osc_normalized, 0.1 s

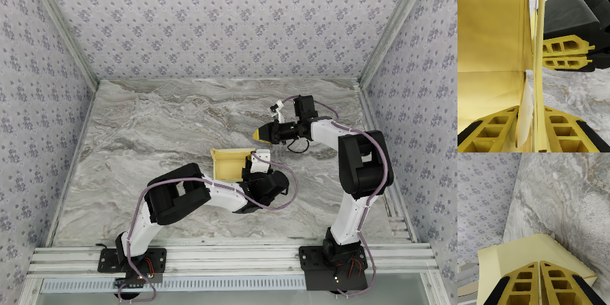R 374 -86 120, 10 91 -40, 31 -41 -85, 0. L 314 -82 83, 97 1 -25, 0 -100 -3, 16. Camera -186 15 942, 52 -1 -86, -1 -100 0

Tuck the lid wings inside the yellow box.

[0.000, 0.000, 0.000, 0.000, 0.000, 0.000, 1.00, 0.005, -0.009, 0.003, -0.006, -0.001, 0.000, 0.82]
